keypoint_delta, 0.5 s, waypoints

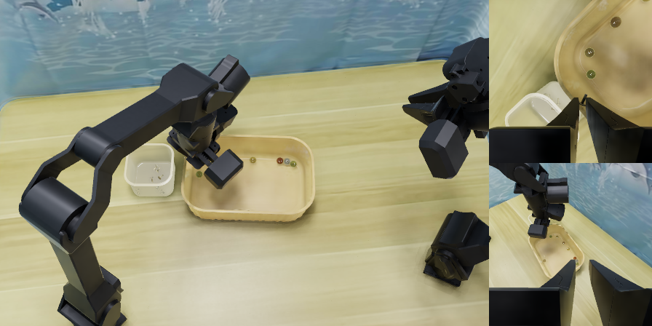R 215 561 386, -65 61 46, 57 -1 82, 13. L -104 841 469, -15 98 15, 72 21 -66, 5. Camera 935, -1 88 47, 100 1 0

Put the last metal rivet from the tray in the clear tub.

R495501504499505495505505502 L418506515523501476529509471
